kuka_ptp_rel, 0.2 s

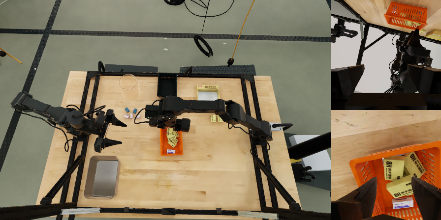R joints -3 139 132 -84 -5 96, 9 6 84, -7 -1 -100, -15 -99 2, 37. L joints -20 20 14 -6 -11 -17, -57 211 200, -15 -97 -21, 96 -10 -25, 80. Camera -295 25 1009, 40 0 -92, 2 -100 0

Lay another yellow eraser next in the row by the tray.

R: PTP_REL {A1 0.10, A2 -0.42, A3 -0.71, A4 0.30, A5 0.00, A6 0.26}
R: GRIP(39.0)
